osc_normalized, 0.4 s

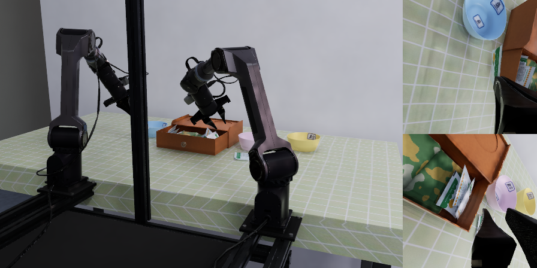R 405 -2 114, 66 -18 -73, 39 -74 54, 28. L 401 345 123, 39 -31 -87, 19 -90 40, 0. Camera -841 -483 419, 89 39 -25, 40 -92 0

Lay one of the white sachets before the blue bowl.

[0.178, 0.155, -0.129, 0.461, -0.008, -0.494, 0.62, 0.020, 0.012, -0.248, -0.288, 0.025, 0.067, 1.00]
